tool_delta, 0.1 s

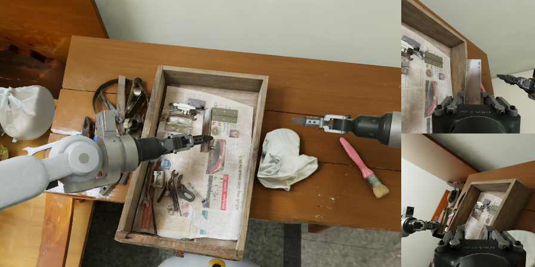R 228 768 335, -88 38 28, 47 80 37, 36. L 10 780 292, 83 45 33, 52 -83 -18, 32. Camera 951, 0 93 36, 100 0 0

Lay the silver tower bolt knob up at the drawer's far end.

R507487531516509507499 L512504515482503500468
